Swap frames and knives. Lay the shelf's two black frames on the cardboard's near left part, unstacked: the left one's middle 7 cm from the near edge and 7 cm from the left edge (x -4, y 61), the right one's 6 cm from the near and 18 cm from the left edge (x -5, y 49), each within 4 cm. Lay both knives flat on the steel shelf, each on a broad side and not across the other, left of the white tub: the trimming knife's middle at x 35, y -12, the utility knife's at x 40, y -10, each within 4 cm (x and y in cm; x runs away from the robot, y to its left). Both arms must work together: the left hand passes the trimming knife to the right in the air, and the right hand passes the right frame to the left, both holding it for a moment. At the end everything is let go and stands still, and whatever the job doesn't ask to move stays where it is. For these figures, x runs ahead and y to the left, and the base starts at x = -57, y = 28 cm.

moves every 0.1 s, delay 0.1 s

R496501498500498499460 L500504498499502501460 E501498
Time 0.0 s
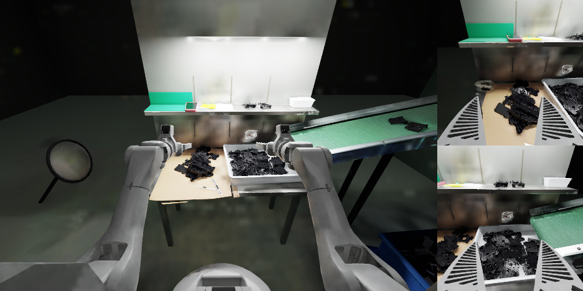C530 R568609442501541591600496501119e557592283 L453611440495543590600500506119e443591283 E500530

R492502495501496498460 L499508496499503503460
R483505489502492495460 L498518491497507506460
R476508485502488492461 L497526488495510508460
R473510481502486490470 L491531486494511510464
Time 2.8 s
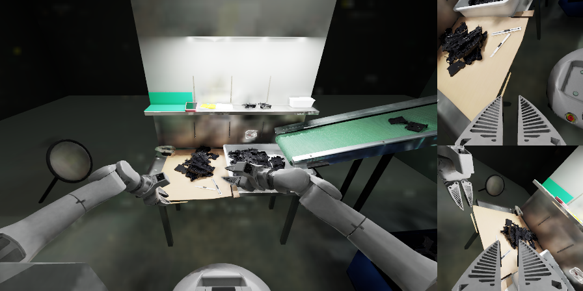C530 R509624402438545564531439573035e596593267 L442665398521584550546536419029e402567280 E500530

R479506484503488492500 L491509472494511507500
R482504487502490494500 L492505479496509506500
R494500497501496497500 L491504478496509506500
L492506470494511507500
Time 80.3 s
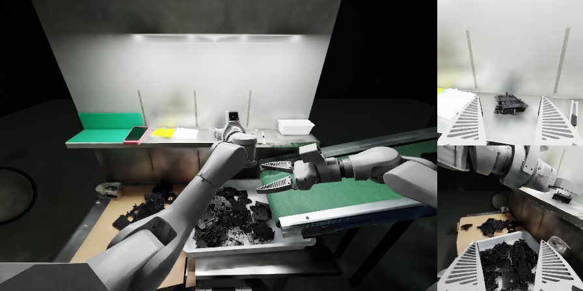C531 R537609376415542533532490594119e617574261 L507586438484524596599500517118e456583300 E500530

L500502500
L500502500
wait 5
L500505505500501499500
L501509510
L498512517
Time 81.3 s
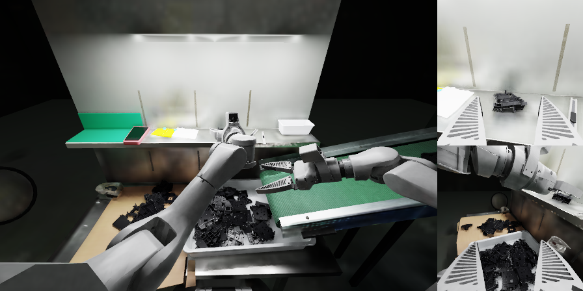C531 R537609376415542533532490594119e617574261 L507590439485526596599499515118e456582301 E500530

L498513522
L497511521e507493506
L498508519e507493506
L502508513
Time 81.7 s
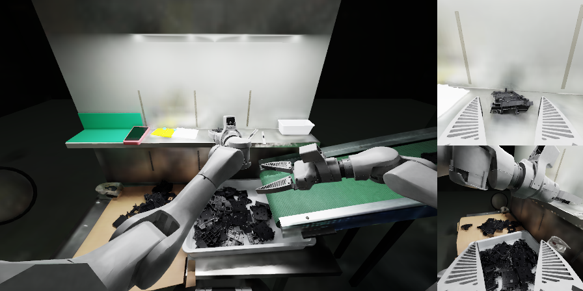C531 R537609376415542533532490594119e617574261 L506596447485526595599499516118e456580303 E500530

L500503511
L499501506
L500500502
L500500501499500500495
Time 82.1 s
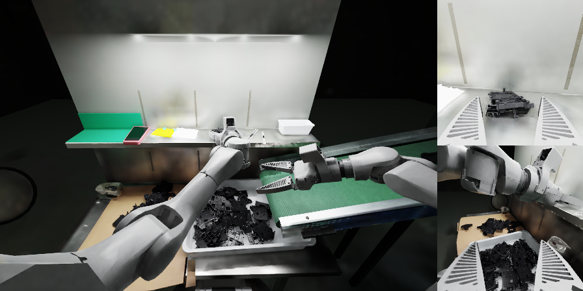C531 R537609376415542533532490594119e617574261 L506597450485525596599499516118e457578305 E500530

L500500501499500500495
L500500500500500500490
L500500500500500500490
L500500500500500500490
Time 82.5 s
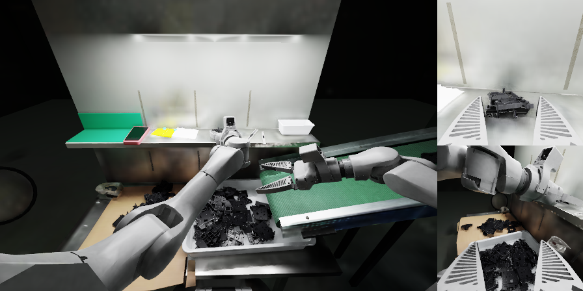C531 R537609376415542533532490594119e617574261 L506597450485525596599499515105e458578305 E500530

L500500500500500500490
L500500500500500500490
L500500500500500500490
L500500500500500500490
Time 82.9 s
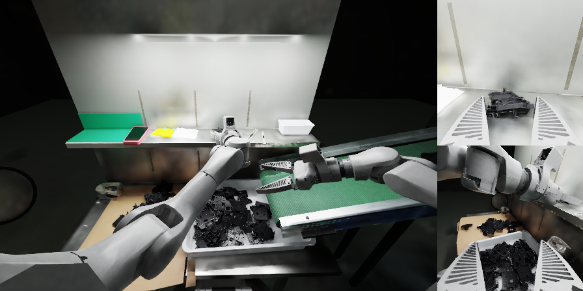C531 R537609376415542533532490594119e617574261 L506597450485525596599499516100e458578305 E500530

L500500500500500500495
L500500500500500500495
L500493500500500500495
L500485500500500500505
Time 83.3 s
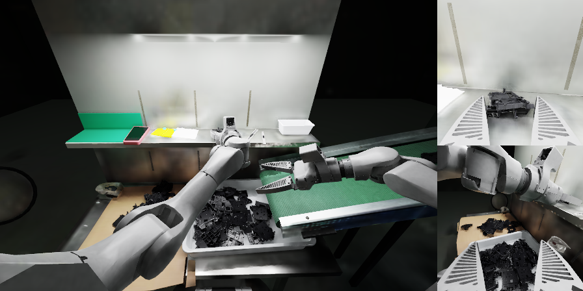C531 R537609376415542533532490594119e617574261 L506597450485526596599499515100e458578305 E500530

L500475500
L500467501500500499490
L500477501501500499495
L501488501501500500490
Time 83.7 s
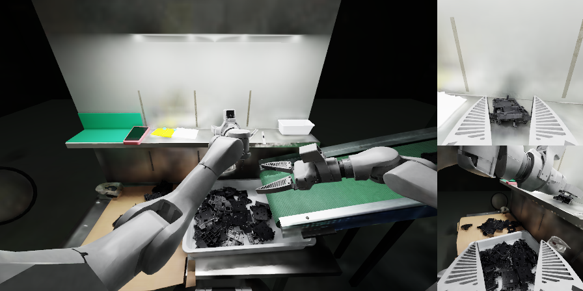C531 R537609376415542533532490594119e617574261 L506588450486526595599499515086e457577306 E500530

L500500500500500500490
L500500500500500500490
L500499500500500500490
L500499500500500500490
